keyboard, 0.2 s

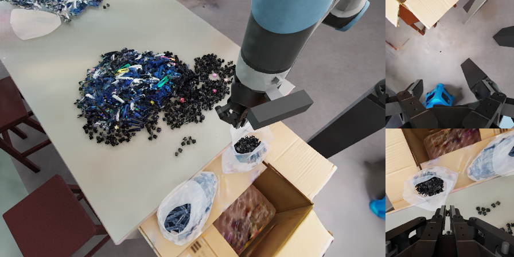R 105 403 224, 0 100 1, -93 1 -36, 7. L 566 268 283, 1 100 1, 3 -1 100, 85. Camera 552, 0 89 45, 100 0 0

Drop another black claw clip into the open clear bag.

R> d16 f38 w2 e1 x7
